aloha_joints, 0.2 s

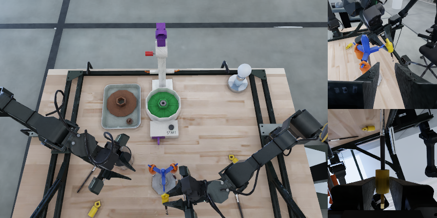R joints 35 104 63 23 24 28, -243 3 204, -17 95 -27, -94 -7 34, 22. L joints -27 69 60 -20 -2 0, -171 115 280, -37 -80 -47, -91 42 -1, 24. Camera -294 4 1020, 42 1 -91, 0 -100 -1
[-0.472, 1.212, 1.050, -0.343, -0.032, -0.005, 0.30, 0.610, 1.821, 1.102, 0.407, 0.413, 0.489, 0.27]

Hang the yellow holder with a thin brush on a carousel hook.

[-0.472, 1.212, 1.050, -0.343, -0.032, -0.005, 0.30, 0.583, 1.816, 1.065, 0.438, 0.395, 0.477, 0.00]
